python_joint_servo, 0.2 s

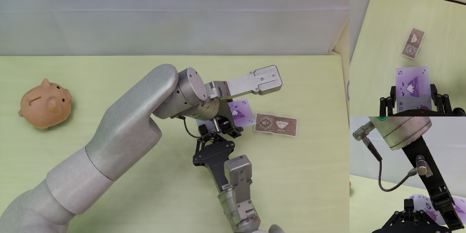R joints -25 7 -28 -113 -4 2 -6, 399 -5 168, 92 38 -9, 38 -92 0, 0. L joints -46 13 51 -89 10 68 -63, 438 -68 155, 15 -47 -87, -95 -30 0, 62. Camera 157 52 1027, 30 0 -95, 1 -100 0
right.servo_j([-0.437, 0.131, -0.482, -1.971, -0.073, 0.034, -0.105])
right.gripper.move(0.000)
left.servo_j([-0.804, 0.220, 0.891, -1.561, 0.182, 1.191, -1.097])
left.gripper.move(0.062)

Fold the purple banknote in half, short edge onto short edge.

right.servo_j([-0.433, 0.144, -0.468, -1.936, -0.056, -0.002, -0.090])
left.servo_j([-0.799, 0.215, 0.884, -1.561, 0.206, 1.191, -1.114])
left.gripper.move(0.058)
